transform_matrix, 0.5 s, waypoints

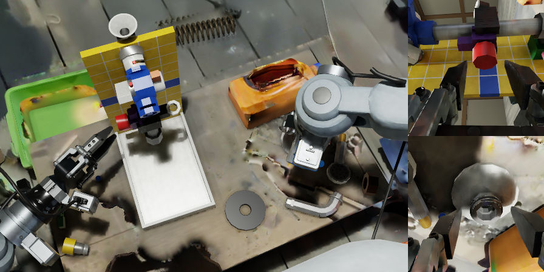R 376 -316 45, 19 -17 -97, 67 74 0, 55. L 478 60 170, 44 -90 2, 5 0 -100, 40. Camera 100 30 984, 35 -15 -92, -39 -92 0
right matrix: -0.718 0.669 0.192 0.376 0.647 0.744 -0.169 -0.316 -0.256 0.003 -0.967 0.045; gripper: 0.055
left matrix: -0.899 0.047 0.436 0.478 -0.436 0.003 -0.900 0.060 -0.043 -0.999 0.017 0.170; gripper: 0.040

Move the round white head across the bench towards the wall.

right matrix: -0.717 0.671 0.190 0.377 0.649 0.741 -0.169 -0.318 -0.254 0.002 -0.967 0.039; gripper: 0.000
left matrix: -0.899 0.046 0.435 0.479 -0.435 0.003 -0.900 0.060 -0.043 -0.999 0.017 0.170; gripper: 0.041
